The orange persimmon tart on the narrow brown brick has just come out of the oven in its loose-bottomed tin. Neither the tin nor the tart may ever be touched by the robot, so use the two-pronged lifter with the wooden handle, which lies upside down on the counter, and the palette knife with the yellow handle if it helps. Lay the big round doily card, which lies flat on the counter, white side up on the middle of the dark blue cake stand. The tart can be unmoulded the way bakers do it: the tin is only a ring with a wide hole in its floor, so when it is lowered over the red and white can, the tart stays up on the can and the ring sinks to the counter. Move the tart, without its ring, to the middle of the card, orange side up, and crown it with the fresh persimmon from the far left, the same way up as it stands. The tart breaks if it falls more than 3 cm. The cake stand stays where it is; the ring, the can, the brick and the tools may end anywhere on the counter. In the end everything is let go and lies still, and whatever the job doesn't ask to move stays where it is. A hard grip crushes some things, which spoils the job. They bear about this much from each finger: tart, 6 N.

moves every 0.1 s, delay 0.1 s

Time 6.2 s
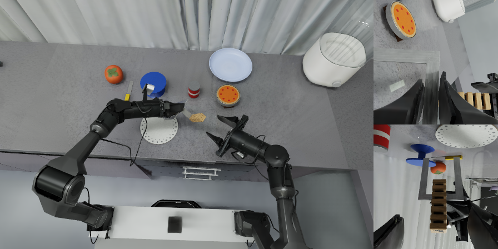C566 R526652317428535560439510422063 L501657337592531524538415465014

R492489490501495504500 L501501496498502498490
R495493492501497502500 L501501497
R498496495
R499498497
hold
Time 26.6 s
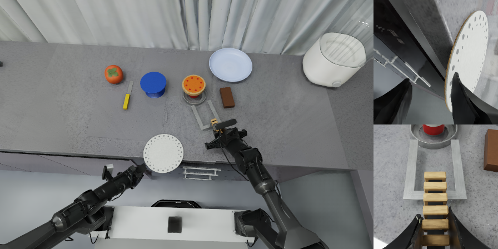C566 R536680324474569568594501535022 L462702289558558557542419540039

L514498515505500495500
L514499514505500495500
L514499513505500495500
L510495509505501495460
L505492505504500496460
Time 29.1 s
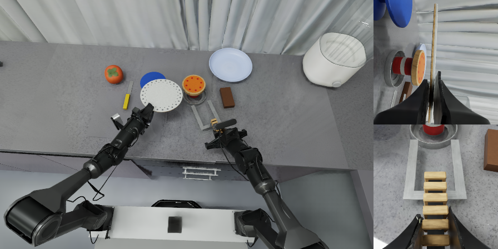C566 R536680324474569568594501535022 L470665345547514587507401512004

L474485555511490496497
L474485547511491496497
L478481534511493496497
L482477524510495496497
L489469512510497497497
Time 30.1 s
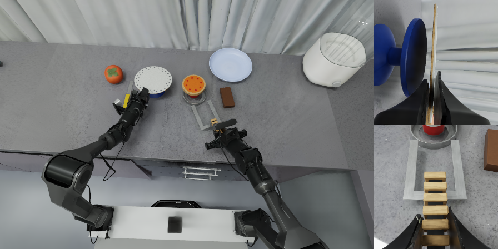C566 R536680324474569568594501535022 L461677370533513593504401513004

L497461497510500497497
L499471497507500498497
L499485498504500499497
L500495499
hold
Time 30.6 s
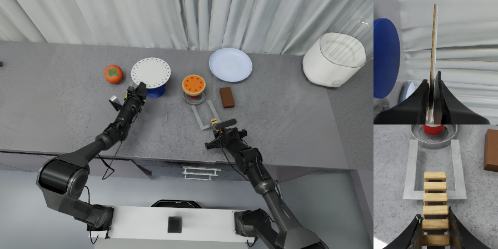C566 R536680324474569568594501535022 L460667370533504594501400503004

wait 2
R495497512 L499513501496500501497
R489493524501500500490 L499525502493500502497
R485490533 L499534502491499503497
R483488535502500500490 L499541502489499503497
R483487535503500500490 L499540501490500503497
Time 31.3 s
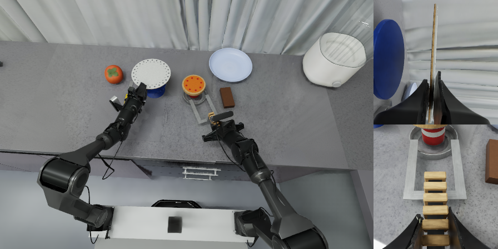C566 R532678334474568568594501534022 L460671370533507594503400507004

R483487533503499500490 L499535500492500502497
R486489526 L499528499494500502540
R489489519 L498523498494499502540
R494485509 L499517498496500501537
R497479502 L499515499496500501518
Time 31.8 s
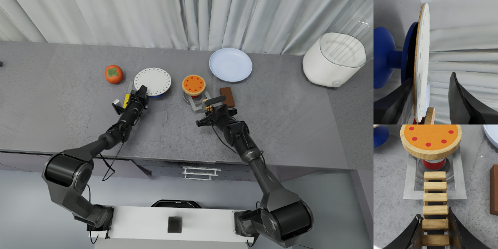C566 R528676345474568569594500535022 L460678370533513594504401512040

R498473499503500501490 L495515486496500501505
R499469499505500501490 L490515473495499502500
R499463498505500501490 L483513470495498507500
R499455497505500501490 L478508474497497512500
R489451499505498502490 L464506490496496527510
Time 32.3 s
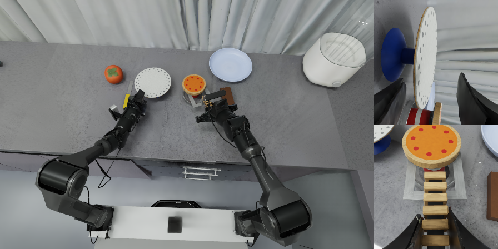C566 R527670346475569568594500535022 L457679363532515594508401514051

R479452501505496502490 L452507502494494539510
R466461504505494502490 L441506508491494550514
R456470506503492501490 L437502509490496555510
R451476508503492501490 L440501509487499553513
R450478508503491501490 L444502509484501550509
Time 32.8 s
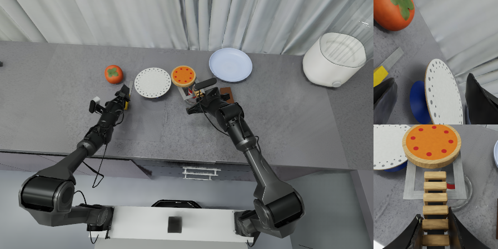C566 R513659350468569565590501543022 L433673366511530595564425517073

R451479508503492501490 L454505515481504545511
R451479508504492501490 L462508519479506540508
R456481506504492501490 L473515529478508534510
R461482505504493502490 L480524536476510530507
R472482502504495502490 L486529536476511525508
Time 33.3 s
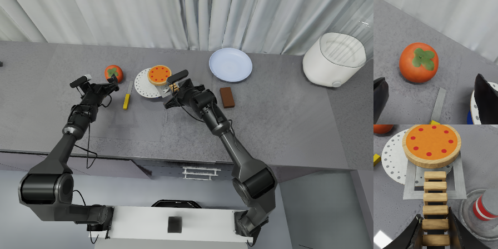C566 R494662356463571559585501553022 L419668376498546589593469518089

R479480500504496502490 L490531531477511521505
R489476497505497503490 L492529522480509516500
R496471495506498504490 L494526515483508512500
R500468494506499504490 L496521505488505507500
R500466494507499504490 L498516498491502504500
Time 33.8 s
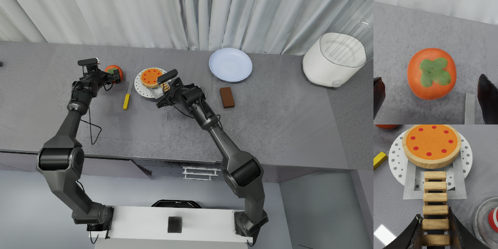C566 R487666358462574556583500556022 L415675391495563578600499507094

R501466493506499504490 L500512494494501501500
R501467493506499504490 L500510494495500500500
R501469493506500504490 L501510494495500500500
R500475495505500503490 L501510494495500500500
R500485498503500502490 L501509495495500500500
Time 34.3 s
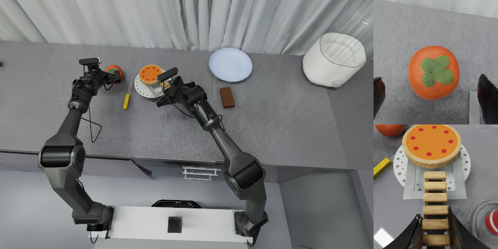C566 R487660357460571558583500556022 L415676390495564577600499507094

R500495500 L501507496496500500500
L501504498
R501503501
R501503501
R500502501
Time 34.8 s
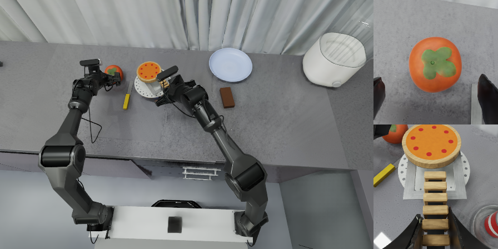C566 R487657357459569559582500557022 L415678389495567574600500507094

R500502501
R500502501
R500502501
R501502501
hold
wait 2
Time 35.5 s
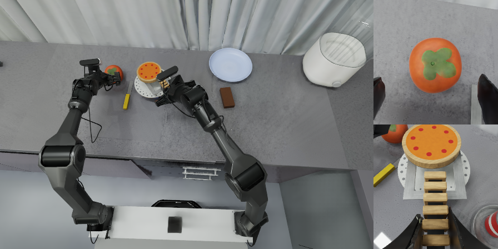C566 R487658357459569559582500557022 L415678389495567574600500507094

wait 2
R500508503497500498490
R499515505494500496490
R499521506492500494490 L499510511501502500500
R499525505491499493490 L499519523501504500500
R499525503492499494490 L500523529502505500500
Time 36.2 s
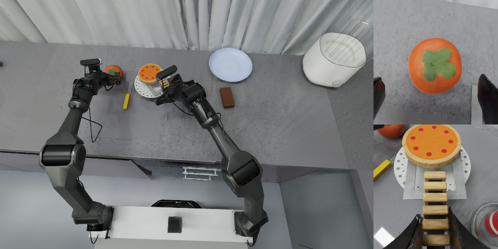C566 R487661359461573556583500556022 L415680391495567574600500506094

R500522501494499495490 L499521530503504500500
R500517499496499497490 L498513526503502500500
R501513497497499498490 L498507523504500500500
R506511490497499498490 L498503521504500499500
R512511483497499497490 L498502520504500499500
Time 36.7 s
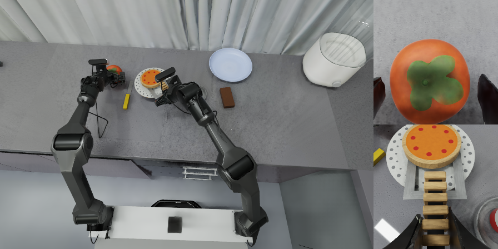C566 R486668360464577553583500556022 L416691402498568574600500502094

R516512477496499497490 L498498514504500500465
R518512474496499497490 L498495507503500499465
R518513474496499497490 L499492503503499499473
R518513474495499496490 L499492501502499499473
R517513474495499496490 L500475500505499499473
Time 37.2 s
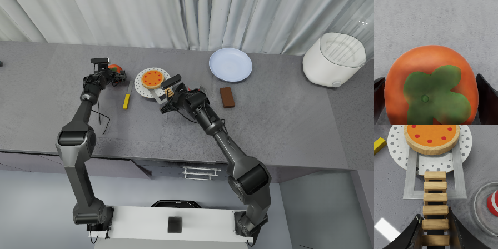C566 R492668352464577553583500556022 L416693405499567574600500502087

R518514474495499496490 L500458498507500500490
R521514470495499496490 L503444491506500500490
R523514467496499497490 L506432484505500500490
R524519465497498498490 L511431481504501500490
R523525466499498499490 L515436479503501500490
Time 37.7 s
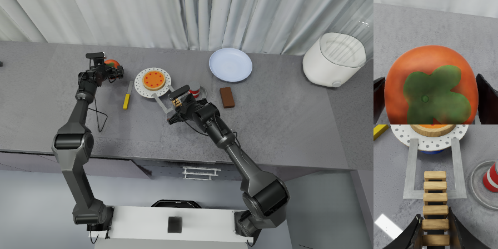C566 R500668341464577553583500556022 L416680403499565576600499502087

R516541473501499501490 L525448480501504500490
R510556480502499501490 L534458481500506500490
R504563487502499502490 L546469484500509500490
R501564489502499502490 L553477485500510500490
R499553492 L559483487501512500490
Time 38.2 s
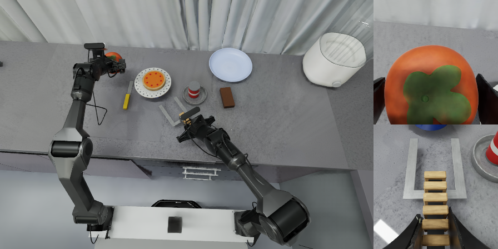C566 R506682331461572558583500555022 L428664396504565576600500495087

R498543494 L561487487501512500490
R498533495496498497524 L561491487501513500490
R499530495494498496524 L561496487500513500490
R498502497499499499525 L555500488500512500490
R498478500505499503509 L550503488500511500490
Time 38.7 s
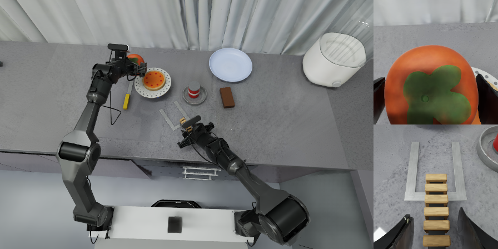C566 R506688330458567561583500556045 L452662391517565574598499478087

R498461500509500506509 L539504491500508500490
R498453500511500507506 L530504493500506500490
R499462499508500505506 L518501496500504500490
R499473498506499503500 L509500499
R497492499 L504499500
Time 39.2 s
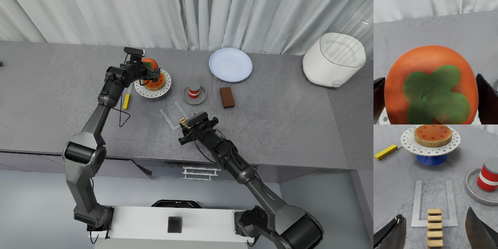C566 R506668330452550572584500555059 L465664388523566571595500469087

R496506501 L503497500
R495514502496499497500 L503497499
R495515503496499496500 L503497499
R495515503496499496500 L503497499
R496516502496499496500 L503497499
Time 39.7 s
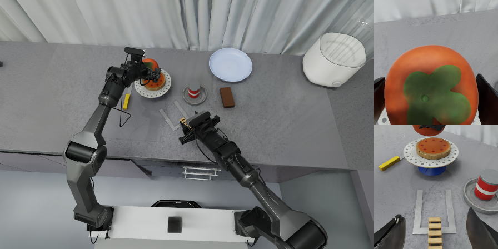C566 R506663330451546574583500555060 L465664388523567571595500469087

R496517502496499497500 L502498499
R498515501496499497500 L501498499
R499509500
R500504500
hold
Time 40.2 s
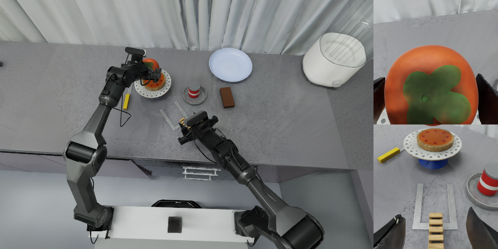C566 R505667330452551571583499556060 L466664388523566571595500468087

hold
hold
hold
hold
L502508501
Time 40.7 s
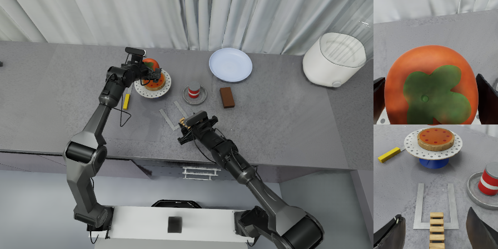C566 R505667330452551571583500556060 L466664388524566571595500468087

L505517502
L506521503501501500490
L506521504
L503517504
L502513504
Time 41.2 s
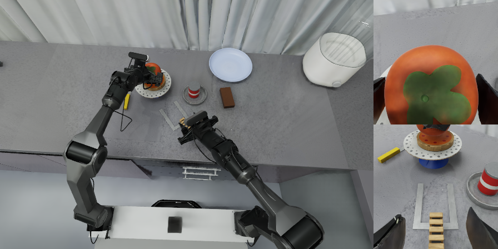C566 R505667330452551571583500556060 L467670387524567570595500468087

L501508503502500499514
L501503503502500499511
L500503502501500500509
L500503502
L500503502
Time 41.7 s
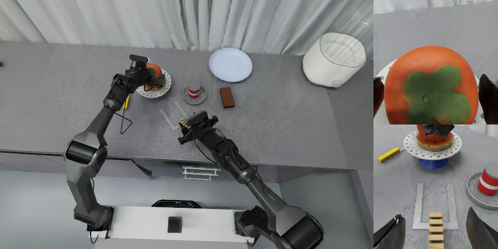C566 R506667330452551571583500556060 L467672388525566571595500467097

L500503502
L496494490499500500500
L493486479498500501500
L491477471
L490472468498500501500
L490475470
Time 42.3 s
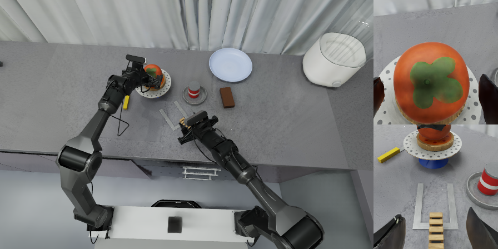C566 R506667330452551571583500556060 L466666382525565572594500467097

L490479472497499501500
L492485479497499501500
L493490484
L495499491497499501500
L496505496497499501500
